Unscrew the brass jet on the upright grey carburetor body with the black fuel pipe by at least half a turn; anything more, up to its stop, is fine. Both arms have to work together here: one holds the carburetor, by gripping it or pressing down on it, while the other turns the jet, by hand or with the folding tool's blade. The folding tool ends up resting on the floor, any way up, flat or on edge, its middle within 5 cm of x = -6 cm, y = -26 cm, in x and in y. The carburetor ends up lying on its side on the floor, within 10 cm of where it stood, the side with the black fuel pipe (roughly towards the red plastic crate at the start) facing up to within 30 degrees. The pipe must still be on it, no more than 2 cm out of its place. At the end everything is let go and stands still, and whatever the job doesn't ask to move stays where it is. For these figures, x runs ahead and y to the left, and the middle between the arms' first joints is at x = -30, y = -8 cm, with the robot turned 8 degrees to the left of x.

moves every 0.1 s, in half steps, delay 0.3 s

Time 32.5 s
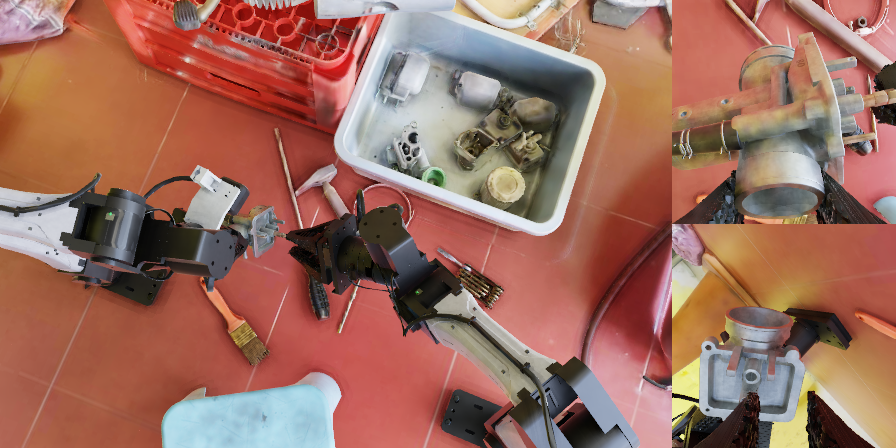C577 R482752301413542526510566426026 L462751301541588524584474453035

R504474494509496507500 L493508494498502505490
R505474496509496507500 L494508496498502505490
R504478494509496507500 L494508496498502505490
R501482493507494506500 L491510495498502505490
R499492492506494504500 L490512496499502507490
R498496490505494502500 L488514496499502509490
R496498491503494503500 L486514497499502509490
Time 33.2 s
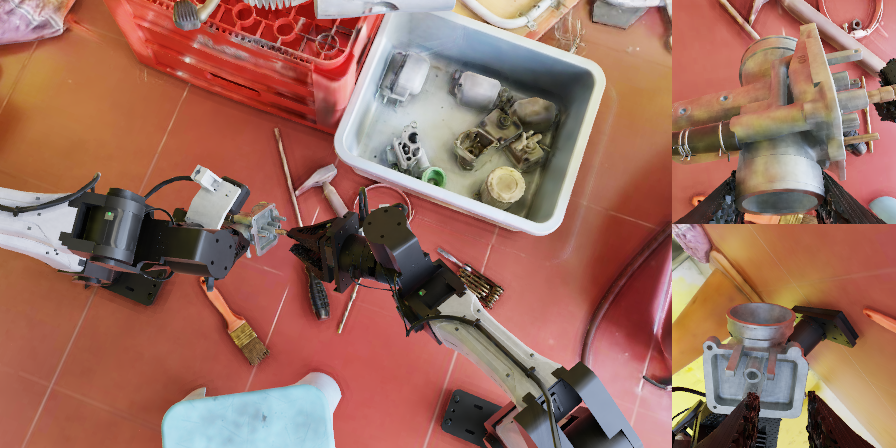C577 R482750302413540528508568427026 L463750301542588524584472453035

R497498493503496503500 L486514497499502509490
R497500493 L485514500499502509490
R496500495 L486514502502502510490
R497498497 L486514503502500510490
L484512504504500509490
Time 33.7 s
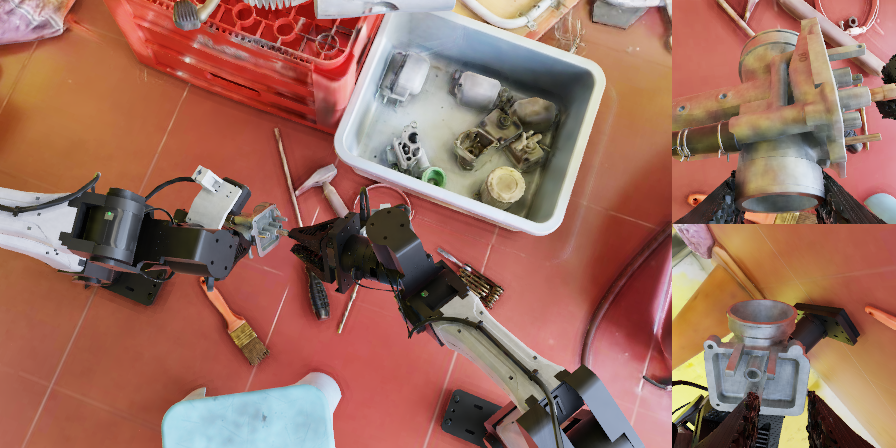C577 R483749301412539527508569429026 L464750300543588522583471453035

L486512503504500509490
L487512505504500509490
R502504499 L493506503502500504490
R509508501 L498500501500500500490
R516506498
R523504499497500499500
R528500499496502495500 L498500505
R528498499493504492500 L494500507
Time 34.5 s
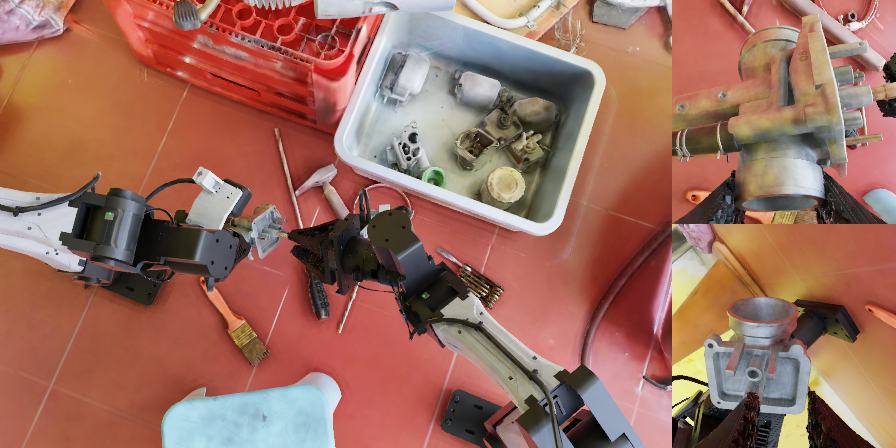C577 R482749300411537526509570429026 L464750299543588520583471452035

R523506499488506487500 L493500509
R527550508472514473500 L493494509504496498490
R527586513462520464500 L494492511505496496490
R527604513456522460500 L496490510505496496490
R529612512452522457500 L497492510505496496490
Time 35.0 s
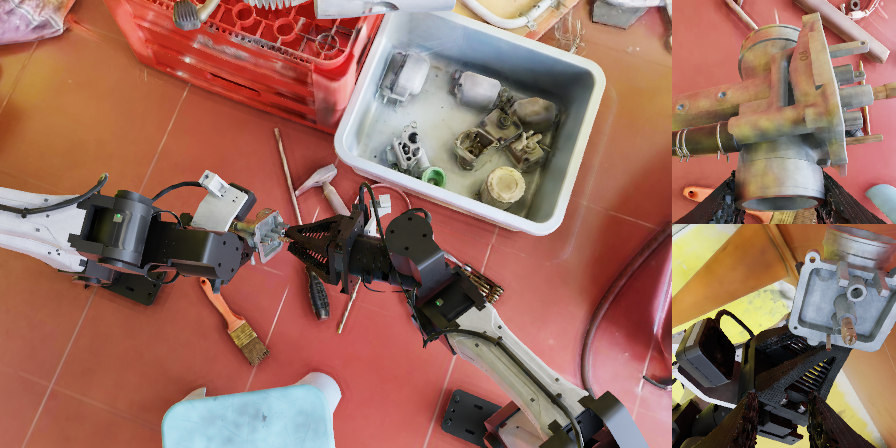C577 R482733299406522525503580441026 L464752298541589518583472452035

R529616514451524455500 L497494510503496497490
R530618516451526455500 L499496507
R528622517451526453500 L500498504
R532626515451526453500
R535632518451528455500
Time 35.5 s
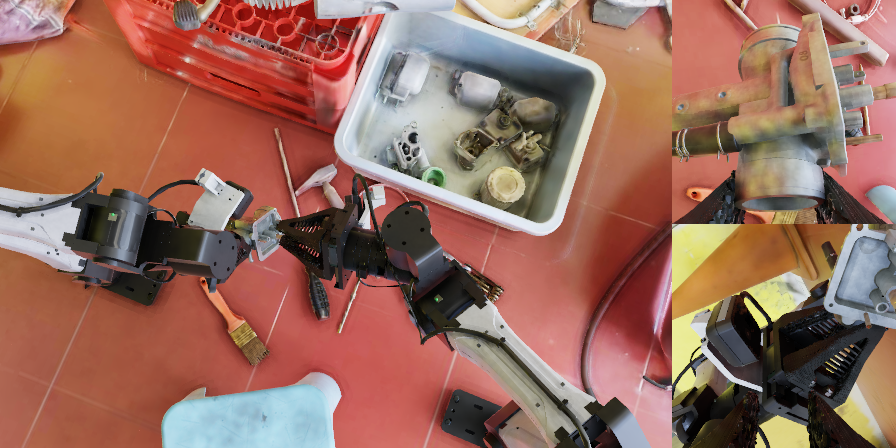C577 R479726299405520523503581442026 L463751299542589520583472452035

R538640519451528455500
R540642518451528455500
R540640518451528455500
R540640518454526456500
R539634517455524458500
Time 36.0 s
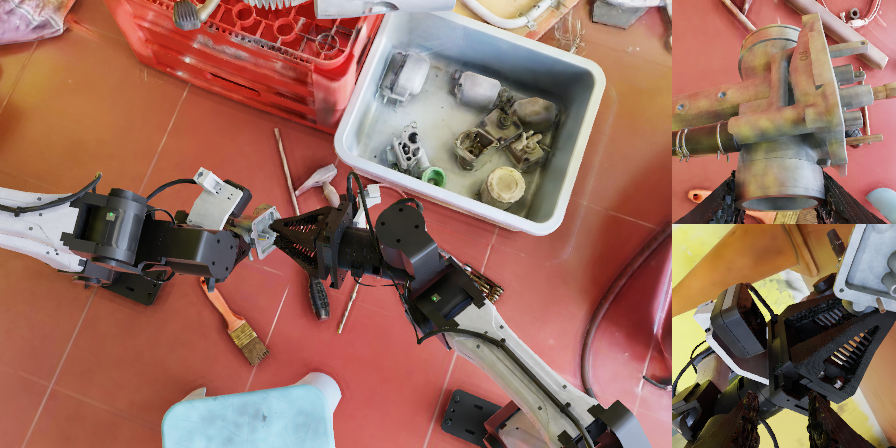C577 R478724299405521523504581441026 L463751299542588520583472452035

R536620509459522463500
R533600502465518467500
R531578496472512473500
R526568489476508477500
R521558487477504481500
